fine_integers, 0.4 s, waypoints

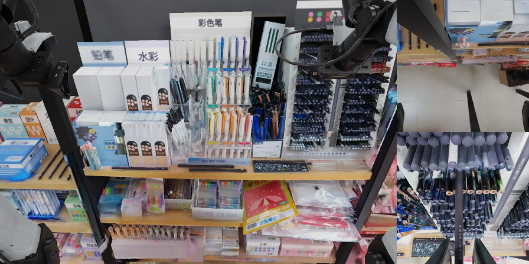R 398 -284 299, 72 -1 -69, -1 -100 0, 20. L 272 357 315, 44 1 -90, -1 -100 -1, 98. Camera -251 -6 570, 83 5 -56, 5 -100 -3
39769,-28408,29916,28825,-167,12342,1970,27220,35672,31452,-30483,183,-7128,9820

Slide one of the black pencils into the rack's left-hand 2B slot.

37762,-28299,30316,27849,7,14365,2000,27213,35670,31456,-30485,183,-7128,9820
